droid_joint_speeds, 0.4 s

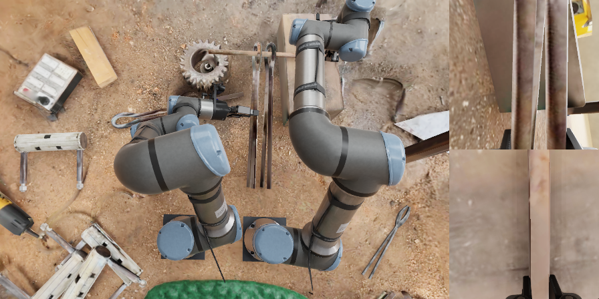R joints -97 -124 -75 -71 90 -96, 683 -370 159, -1 0 -100, 100 -3 -1, 18. L joints -72 -113 -128 -68 24 52, 464 -99 104, 4 -95 -31, -18 -31 93, 47. Camera 77 -3 1245, 21 1 -98, 3 -100 0

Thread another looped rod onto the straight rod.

[0.00, 0.00, 0.00, 0.00, 0.00, 0.00, 1.00, -0.03, 0.03, -0.07, 0.38, 0.11, -0.28, 0.91]
